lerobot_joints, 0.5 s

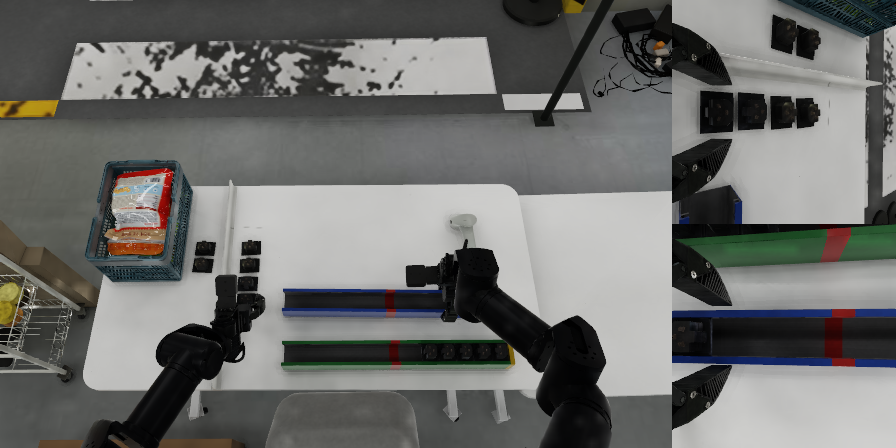R joints -54 -35 78 -67 10 33 61, 484 -275 42, -1 0 -100, 100 -5 -1, 71. L joints -20 37 -40 -84 62 31 30, 521 252 33, 62 -1 -79, -2 -100 0, 64. Camera 70 6 1362, 45 0 -90, -4 -100 -1
{"right_j1.pos": -53.9, "right_j2.pos": -35.4, "right_j3.pos": 78.0, "right_j4.pos": -67.5, "right_j5.pos": 9.8, "right_j6.pos": 33.4, "right_j7.pos": 61.3, "right_grip.pos": 76, "left_j1.pos": -20.0, "left_j2.pos": 37.4, "left_j3.pos": -39.7, "left_j4.pos": -83.6, "left_j5.pos": 62.1, "left_j6.pos": 31.1, "left_j7.pos": 29.5, "left_grip.pos": 69}

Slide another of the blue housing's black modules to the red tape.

{"right_j1.pos": -54.8, "right_j2.pos": -40.4, "right_j3.pos": 77.3, "right_j4.pos": -72.4, "right_j5.pos": 9.8, "right_j6.pos": 33.5, "right_j7.pos": 63.3, "right_grip.pos": 77, "left_j1.pos": -21.9, "left_j2.pos": 42.9, "left_j3.pos": -39.8, "left_j4.pos": -93.8, "left_j5.pos": 64.4, "left_j6.pos": 38.6, "left_j7.pos": 27.4, "left_grip.pos": 100}
